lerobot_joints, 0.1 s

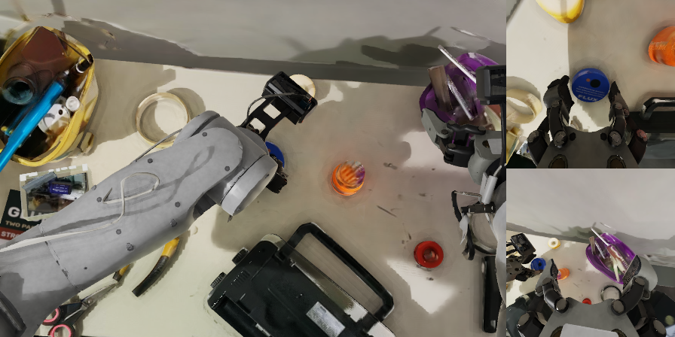R joints -89 -79 94 -126 -76 -3 63, 457 -249 210, 81 11 -58, 13 -99 -1, 121. L joints 44 -79 -25 -76 50 15 -67, 419 0 17, 22 -17 -96, -62 -79 0, 66. Camera 224 3 925, 20 1 -98, 5 -100 0
{"right_j1.pos": -89.2, "right_j2.pos": -78.9, "right_j3.pos": 93.7, "right_j4.pos": -126.4, "right_j5.pos": -76.2, "right_j6.pos": -2.7, "right_j7.pos": 63.3, "right_grip.pos": 100, "left_j1.pos": 43.6, "left_j2.pos": -78.8, "left_j3.pos": -25.4, "left_j4.pos": -75.9, "left_j5.pos": 49.9, "left_j6.pos": 15.1, "left_j7.pos": -67.4, "left_grip.pos": 55}

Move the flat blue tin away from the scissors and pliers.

{"right_j1.pos": -87.4, "right_j2.pos": -79.1, "right_j3.pos": 90.3, "right_j4.pos": -123.0, "right_j5.pos": -77.4, "right_j6.pos": -3.2, "right_j7.pos": 62.7, "right_grip.pos": 93, "left_j1.pos": 43.9, "left_j2.pos": -79.0, "left_j3.pos": -25.5, "left_j4.pos": -75.2, "left_j5.pos": 49.7, "left_j6.pos": 14.7, "left_j7.pos": -67.2, "left_grip.pos": 73}
